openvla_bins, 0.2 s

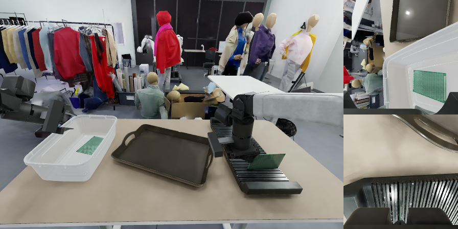R 285 164 562, 16 82 55, -4 -55 83, 1. L -388 28 605, 53 24 81, -14 97 -19, 48. Camera 477, 3 -89 -46

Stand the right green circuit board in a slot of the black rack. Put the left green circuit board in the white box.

128 130 127 128 128 126 0 128 128 128 128 128 128 167
